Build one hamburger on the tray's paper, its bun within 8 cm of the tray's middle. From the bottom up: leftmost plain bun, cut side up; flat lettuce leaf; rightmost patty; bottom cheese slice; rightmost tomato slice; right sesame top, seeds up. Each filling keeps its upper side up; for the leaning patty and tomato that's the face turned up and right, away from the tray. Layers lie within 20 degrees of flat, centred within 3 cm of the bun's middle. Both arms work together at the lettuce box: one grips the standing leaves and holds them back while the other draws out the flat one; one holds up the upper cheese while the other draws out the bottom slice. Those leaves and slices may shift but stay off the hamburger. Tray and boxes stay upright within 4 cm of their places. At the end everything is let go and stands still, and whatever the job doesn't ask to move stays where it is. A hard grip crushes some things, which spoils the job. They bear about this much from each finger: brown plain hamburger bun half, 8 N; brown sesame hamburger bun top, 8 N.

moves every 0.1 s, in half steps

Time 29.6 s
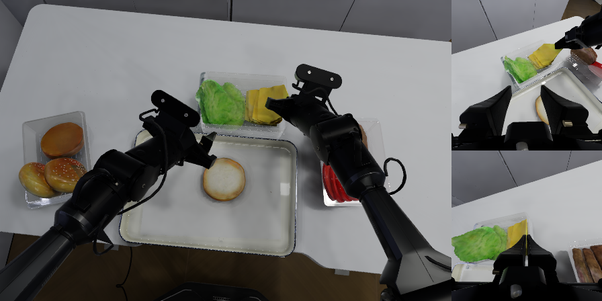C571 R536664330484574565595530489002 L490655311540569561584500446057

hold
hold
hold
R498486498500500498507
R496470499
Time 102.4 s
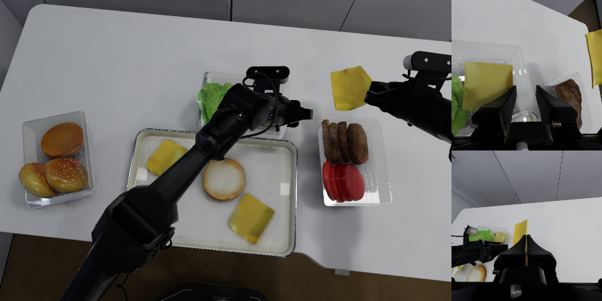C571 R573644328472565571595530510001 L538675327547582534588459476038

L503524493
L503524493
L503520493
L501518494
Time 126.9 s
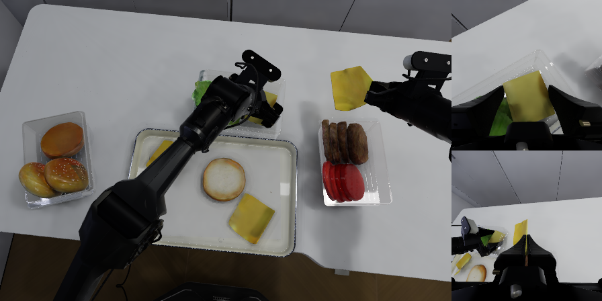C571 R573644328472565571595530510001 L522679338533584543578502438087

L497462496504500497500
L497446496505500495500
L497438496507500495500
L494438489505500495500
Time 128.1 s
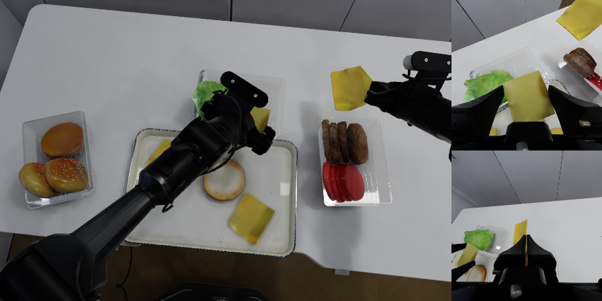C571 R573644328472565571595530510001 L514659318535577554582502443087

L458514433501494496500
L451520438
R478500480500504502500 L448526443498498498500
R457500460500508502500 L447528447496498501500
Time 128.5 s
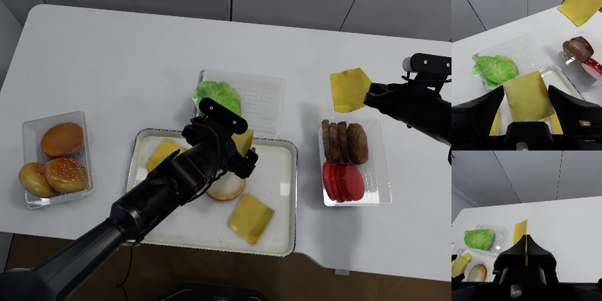C571 R572644326473565571595530509001 L504661305534576555584502445087

R442498446502512502500 L445530448
R455494460502510500500 L458524464496498501500
R457494460502512500500 L456524464496498501500
R456496454502514500500 L451526461496498503500
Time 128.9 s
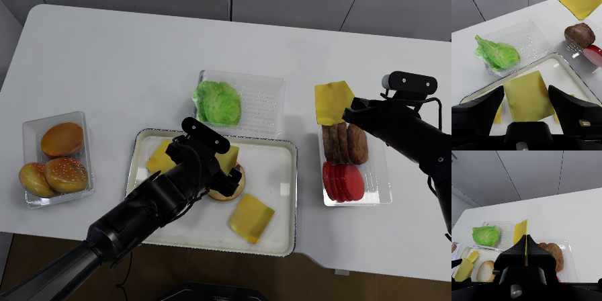C571 R563644318476565572595531503001 L497663297533578553584502445087

R448498445502514500500 L440532453496498503500
R459496459504510499500 L454528466
R460504461502512500500 L452528465496498501500
R456512456500514500500 L447528460496498501500
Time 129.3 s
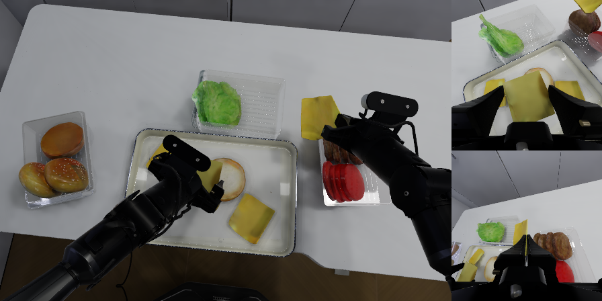C571 R554644310481566573595531497001 L489666290532579552584502446087

R447520449498516500500 L437532451495498503500
R464512464500510500500 L454526466
R465520468500510500500 L459532467494500501500
R462530465498512500500 L456538466494500501500
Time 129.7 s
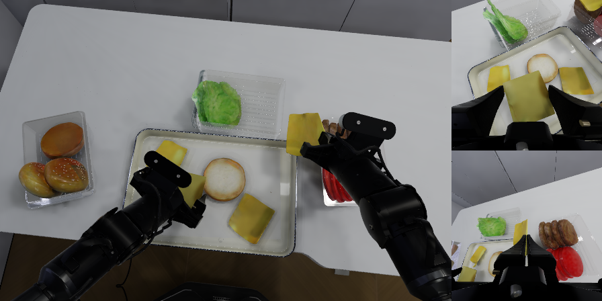C571 R547648303486568572595530490001 L480670284530581550584503445087

R451540457496514501500 L449546459494498501500
R463530467498512500500 L461538469
R472540473498510500500 L471548479496498501500
R476556472496510499500 L477560486494498501500
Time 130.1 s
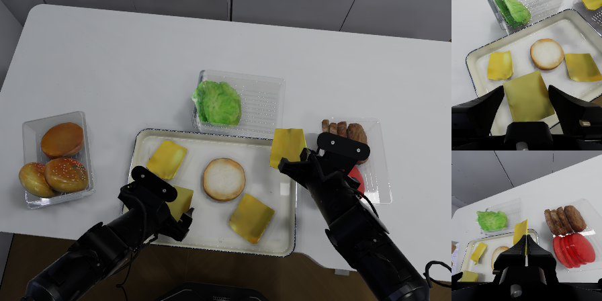C571 R540654297490569572594530484001 L474675279529582549584503446087

R476566470494510499500 L477568486495498503500
R482548481496506499500 L484554489495498503500
R492550491495504497500 L489540494
R500552498495502497500 L494530499
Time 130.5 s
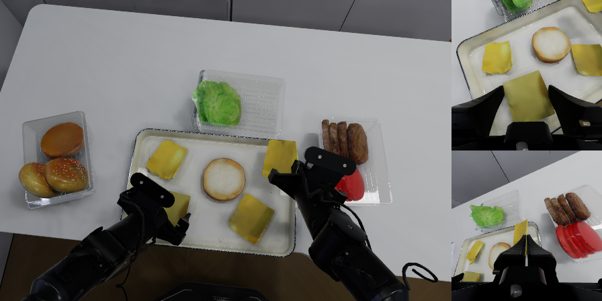C571 R537661293493570572593531479001 L473681277529583548584502445087

R500554498495502497500 L494530499
R498550498 L493528497
R498542498 L493528497
R498536498495498497500 L493526497
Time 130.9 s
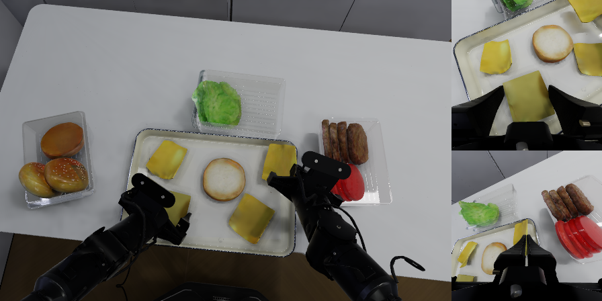C571 R538667293495570571593530477001 L473683278529583548584502446087

R498530498 L493524495
R498530498 L493520495
R500530498 L493520495
R500532498 L493520495494498501500
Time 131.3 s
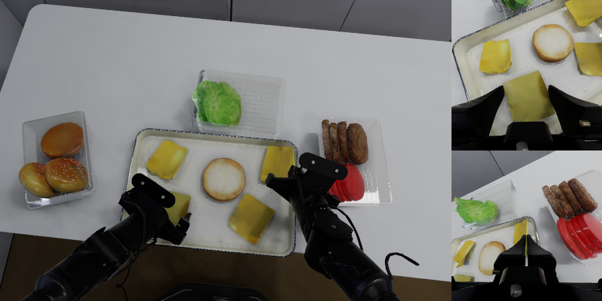C571 R537669293494571570593530478001 L473683278529583548584502446087

R500530498 L493518495
R500524498 L495514497
R500518498 L497508496
R500516498 L498504498
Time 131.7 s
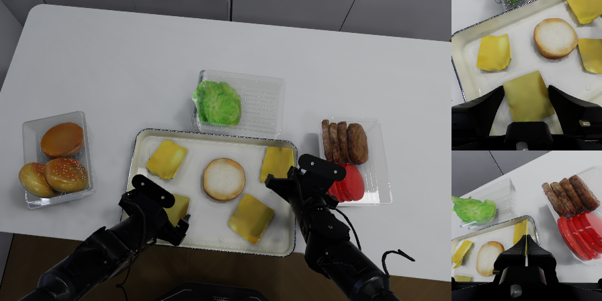C571 R537671293494571571593530477001 L472685277528584546584502446087

R499516496
R499514496
R502514498
R502512498
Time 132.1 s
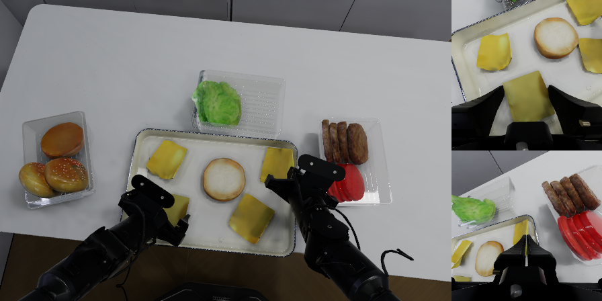C571 R537672293494571570593530477001 L472685277528584546584502446087

R500510498
R500508498
R502508498
R504506497
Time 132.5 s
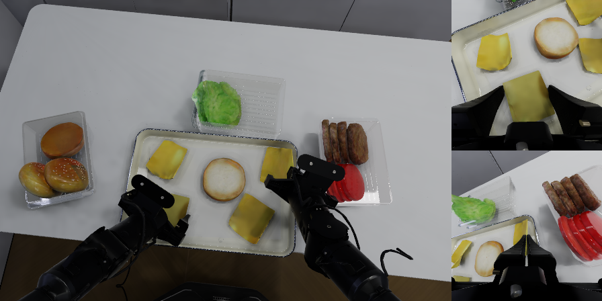C571 R537672294494571570593529478001 L472685277528584546584502446087

R502506498
R502506498
R502506498
R502506498
R502504498
R502504498
R502504500
R502504500
R502504498
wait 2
R502504500500500500521 L500500500500500500514
R502506500500500500521 L500500500500500500512
R498496502502500502512 L500500500500500500506
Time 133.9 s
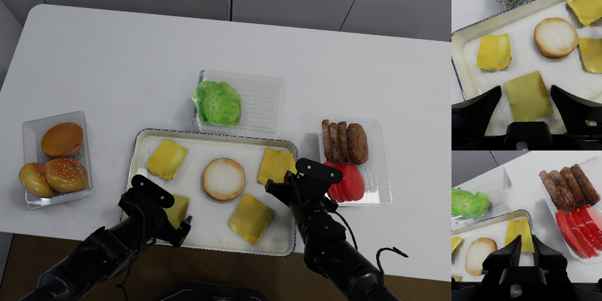C571 R539676292496574567594526477020 L472685277528584546584502446098

R492478510507500505500
R498456509507500507505 L500474500
R505440507507502507505 L500448500
R509426506507500505508 L504426511502498500500
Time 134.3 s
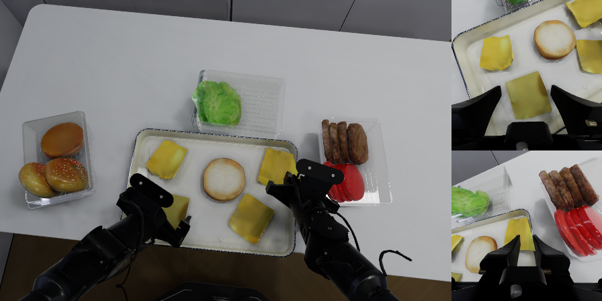C571 R539675291496574567594525478025 L471683277527585546584502446098

R516418507507502507506 L510414520505496497500
R515422513509500502509 L516420540507490493493
R511430516508498500506 L521428553510486490493
R507436517508496498500 L522434561512484487500
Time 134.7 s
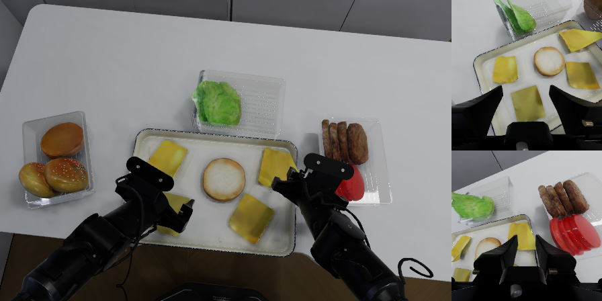C571 R540668291494574567595525480035 L475670284529581551587500451092

R499438525509490496509 L521440563510482488493
R492440532511484494509 L521442565510482490493
R489442537511480492505 L521444565510482490500
R487446539510478490510 L520448571510482490494
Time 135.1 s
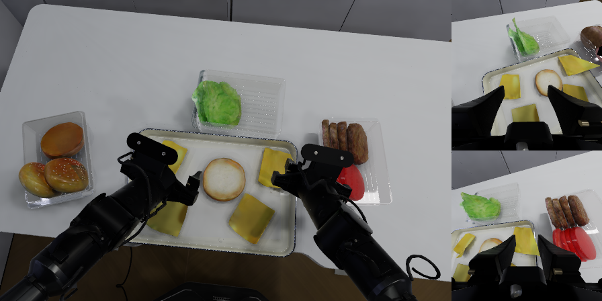C571 R539662295491573567597521490045 L479661294529576559591496459084

R484452542509476486510 L519454576508482490495
R485458540507478486505 L519460574507482493500
R485458540507476486509 L517470576505482493495
R485456540508476488509 L516480580503484495495
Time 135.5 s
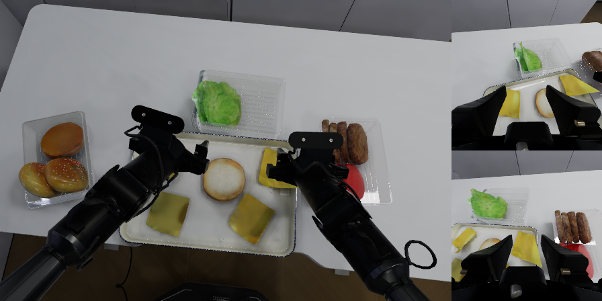C571 R536659300488573567599512505058 L483656307527572564594493468077

R485456538508478488505 L514486579503484495500
R489460529507486493500 L507488556502488498500
R493464524507488495509 L505490546502490498500
R495466524507490496509 L504490542502492498500
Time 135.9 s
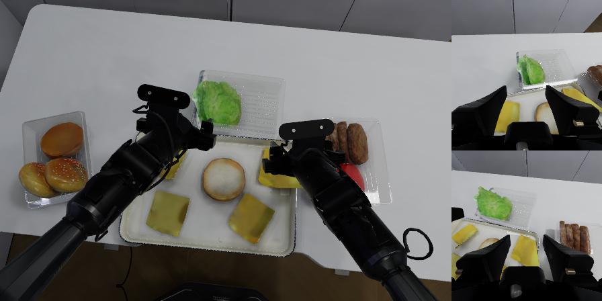C571 R534657304485574566599505516066 L485656317525571566596491474076

R495464524507490496505 L504490542502492498500
R496464521507492496500 L503492536502494500500
R496466519506494499500 L504492530502494500500
R497468517506496501500 L503492524
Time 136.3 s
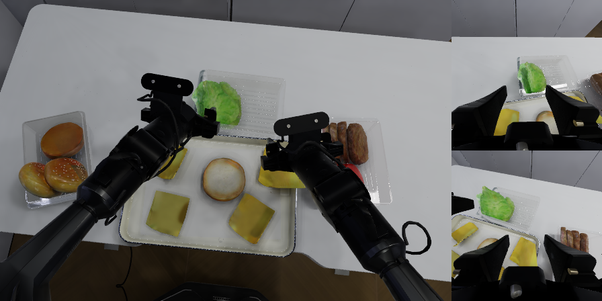C571 R533656306484574565597502522068 L486656322524571567597490477076

R499468516506498501500 L500490522500494500500
R499466516506498501500 L500490520
R499466516506498501500 L500490520502496500500
R499466516506498501500 L500490518502496498500
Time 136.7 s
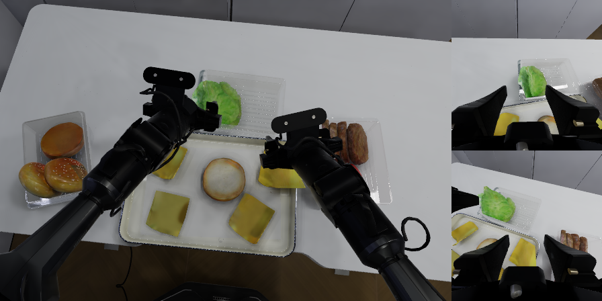C571 R532655307483574565597500525068 L487656325522571567597490478076

R499470515507498503500 L500490512
R500470512507500503500 L500490508
R502470510507502503500 L501490504
R502470510507502505500 L501490504
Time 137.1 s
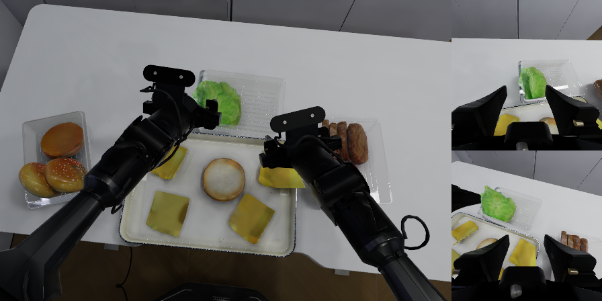C571 R532655307483574564596500526068 L487656326522571567597490479076

R502470510507502505500 L501490504
R502470510507502505500 L501490504
R502474508505502503500 L498492502
R501480504 L498496500
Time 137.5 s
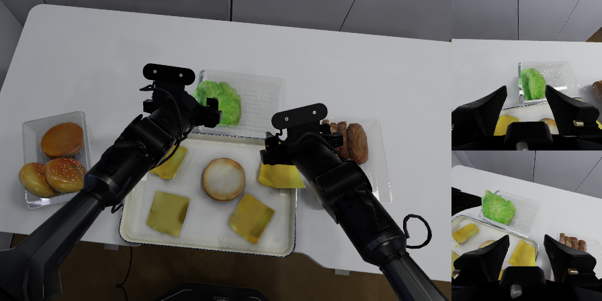C571 R532653309482573566597500526068 L487655326522570567597489479076

R500486502
R500492500
R502494500
R500494498
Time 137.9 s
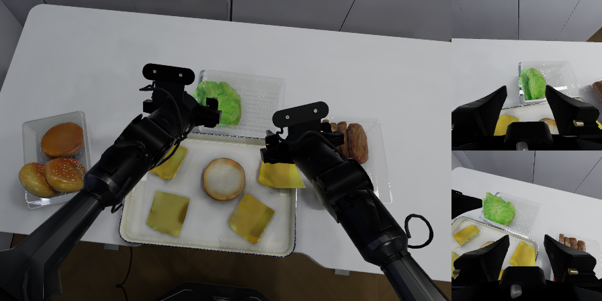C571 R532653309482573566597500525068 L487655326522571567597489479076

hold
hold
hold
hold
L505516515501502504500
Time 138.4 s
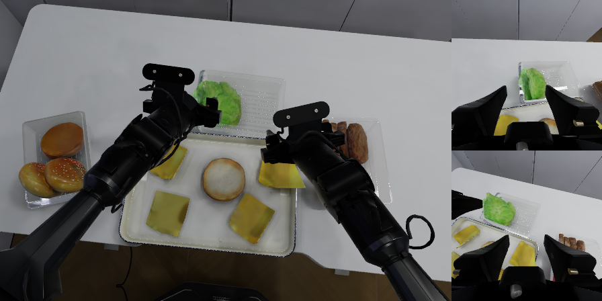C571 R532652309482573566597501525068 L487655327522570567597489479076

L511532533501504506500
L513546542504506507500
L512548540504508507500
L511536535505508507500
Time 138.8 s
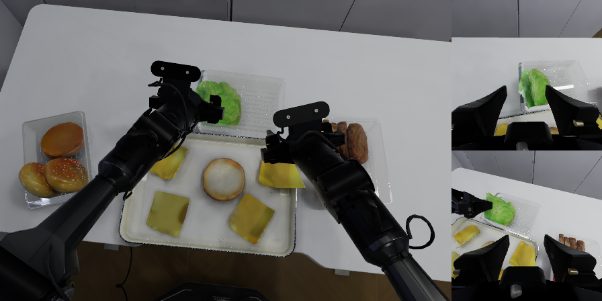C571 R532652309482573566597501525068 L488663332521572567597492478076

L512524530505506505500
L511518524505506503500
L510516520504504501500
L507514517
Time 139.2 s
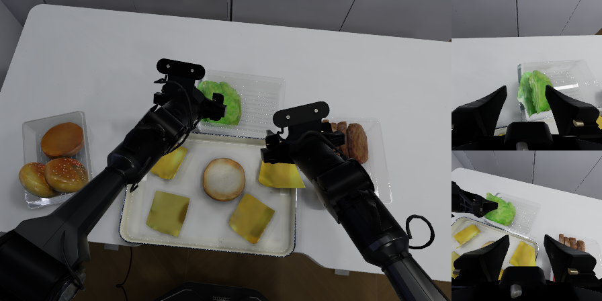C571 R532652309482573566597501525068 L489666335520572567597494477076

L509508513504504499495
L510502508504504499495
L509500506504504499490
L511498504502502500490
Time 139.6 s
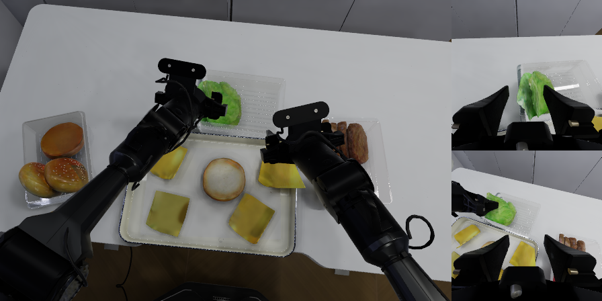C571 R532652309482573566597501525068 L489667336521571567597494477066

L511500502502502500490
L513500502502502500490
L512504500502502500490
L512504500500500498490
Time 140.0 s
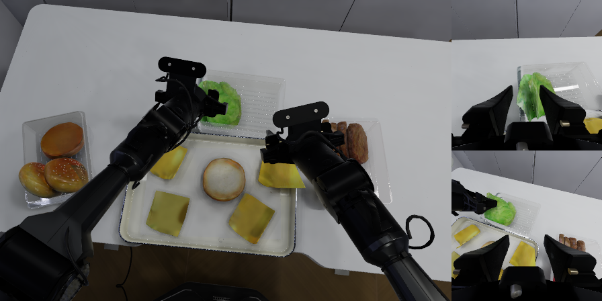C571 R532652309482573566597501525068 L489666337521571568597493477051

L512504500500498498490
L514504497499498496490
L515504495499498496490
L515506495499498496490
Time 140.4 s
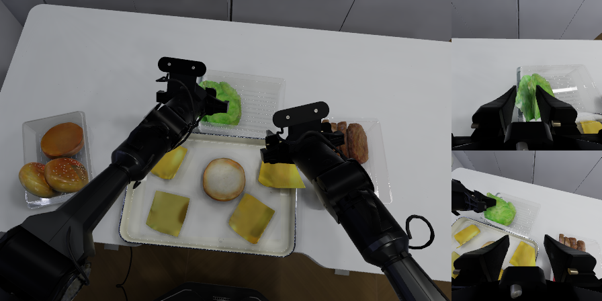C571 R532652309482573566597501525068 L490666337520570568598491480037

L515506495497500496490
L515506495498500498490
L513506495498500498490
L513506493498500498490
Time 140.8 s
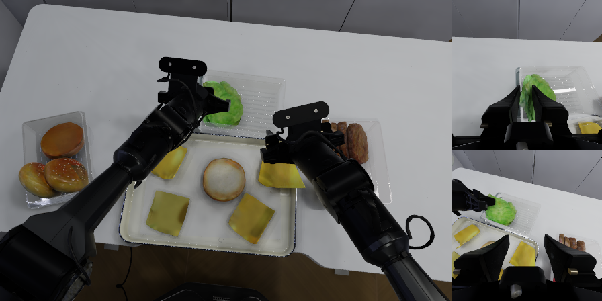C571 R532652309482573566597501525068 L491666337520570568598490481021

L511508494498502500490
L511508494500502500491
L507506496500502500493
L505506497500502500493
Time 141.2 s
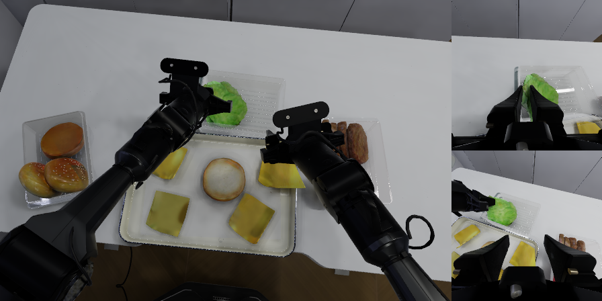C571 R532652309482573566597501525068 L492666337521570568598489481013

L504506497500502500495
L504504497500502500495
L502504498500500500505
L500504498
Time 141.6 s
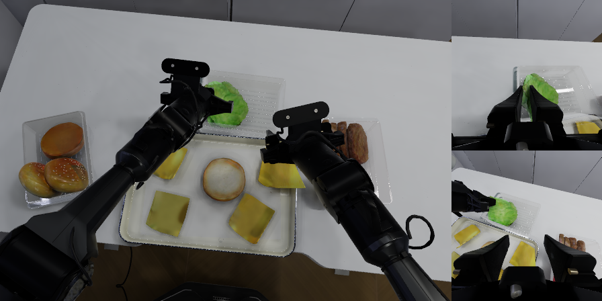C571 R532652309482573566597501525068 L492666337521570568598489481013

L500504498
L498504500
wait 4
L498482498
L498460498
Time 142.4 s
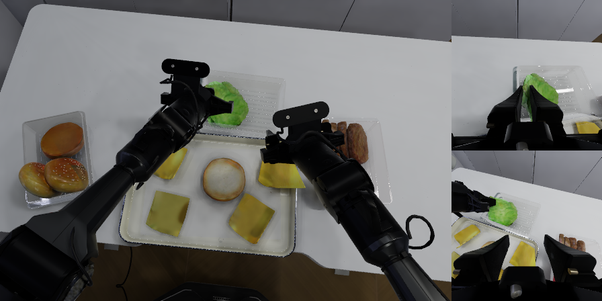C571 R532652309482573566597501525068 L492666337521570568598489481013

L498424498502500500500
L498388498508500498500
L498360498513500495500
L500346500517500493500
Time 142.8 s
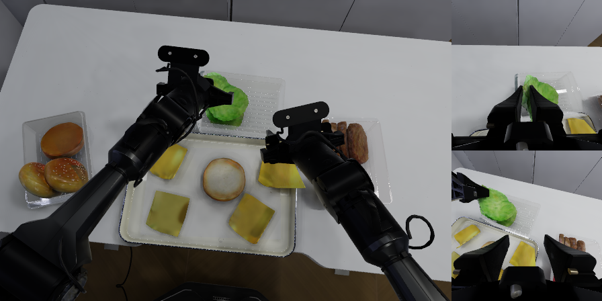C571 R532652309482573566597501525068 L492656337520570569598491481013

L500386500513500493500
L500430498507502495500
L499462496
L498472498
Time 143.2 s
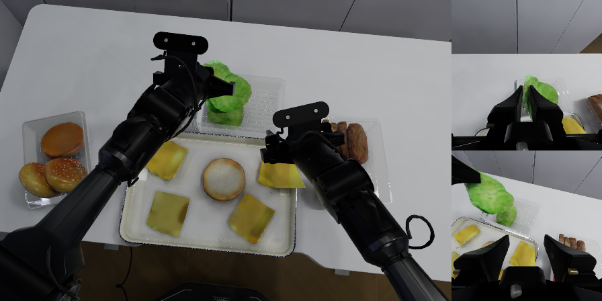C571 R532652309482573566597501525068 L493646337522567571597490480013

L498470498
L498470500
L500472500
L500478500
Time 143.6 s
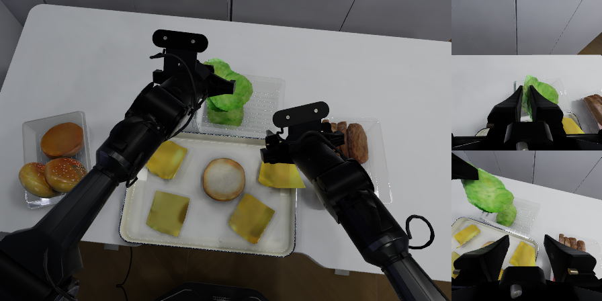C571 R532652309482573566597501525068 L493643336523566572597489479013

L498488500
L498498500
hold
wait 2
L468502504500496500500
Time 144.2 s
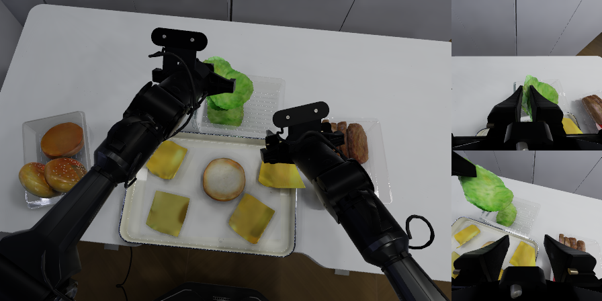C571 R532652309482573566597501525068 L493642336523565572597489479013

L438504504
L425506505500494500500
L422508507
L422508507502496500500
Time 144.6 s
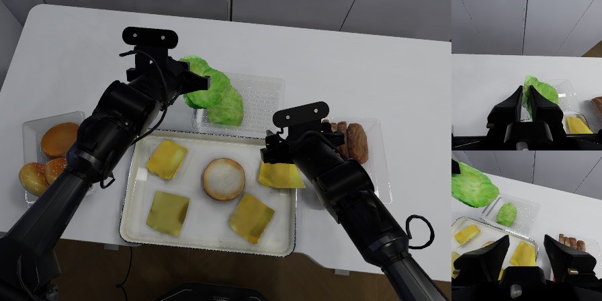C571 R532652309482573566597501525068 L480642337520566572598489483013

L430508506
R477506519500504500508 L428506506502496500500
R454512536500508500508 L426506507502496500500
R442520544498510500505 L426506507
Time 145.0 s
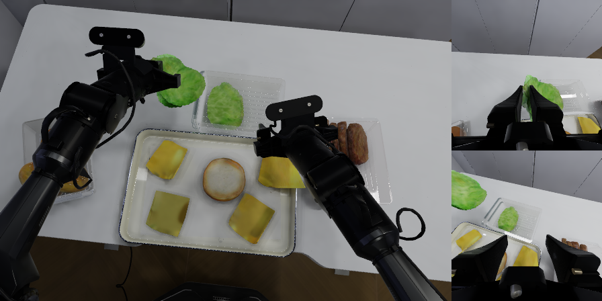C571 R528651312483571568597501523076 L467643338518566573598489486013

R436530547494512499508 L426508507500496500500
R436534547494512499508 L424508505500496502500
R440534547494512499500 L427508504
R440536547494512499508 L454506503
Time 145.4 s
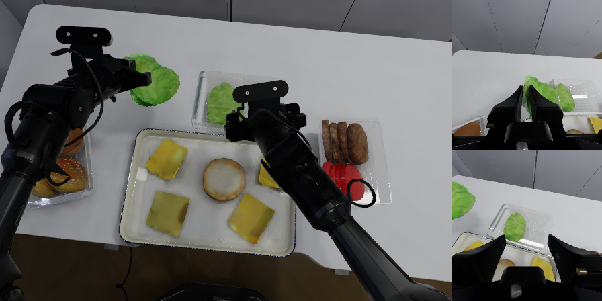C571 R516654320487572568598501518085 L454643339516567573599489488013

R440538549492514500507 L480504502
R447536543491512498500 L496504501
R459544541491510498500 L502504502
R473550536491508496500 L502504502
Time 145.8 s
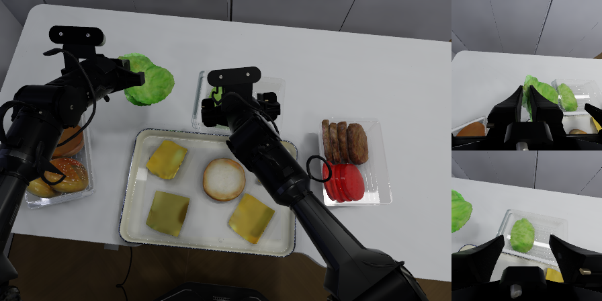C571 R507658328491574567599502512089 L452643339516566573599489488013

R480552533491508498500 L502504502
R490542520491506498500 L502504500
R491538516491504498506
R493536514492502500506
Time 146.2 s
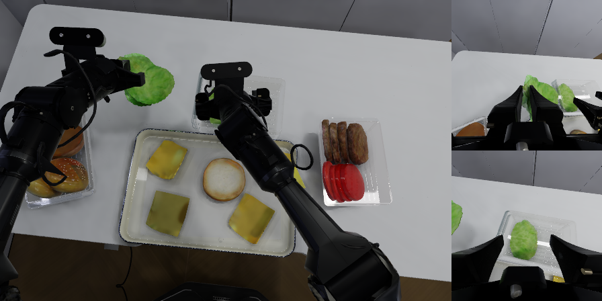C571 R505662332493576565600501509093 L452644339516566573599489488013

R492536512492502500500
R494536511491502498500
R498536511491502498500
R498534509493502497500
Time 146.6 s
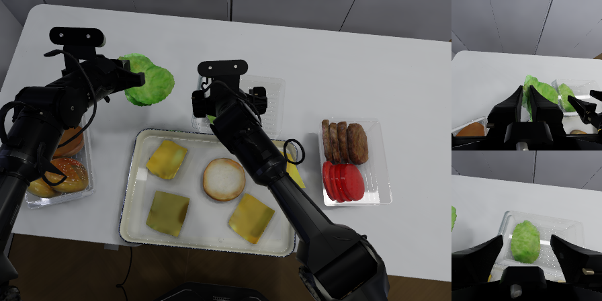C571 R503665334494577564600501508094 L452644339516566573599489488013

R498534509493500497500
R500532510494500499500
R501526506494500499500
R503522504
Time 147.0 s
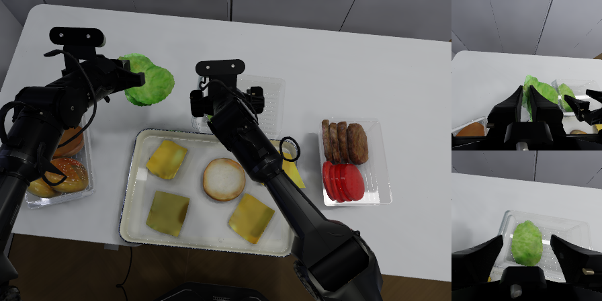C571 R502667335494578563600501508094 L452644339516566573599489488013

R507520503
R507520503
R506520501
R507520503
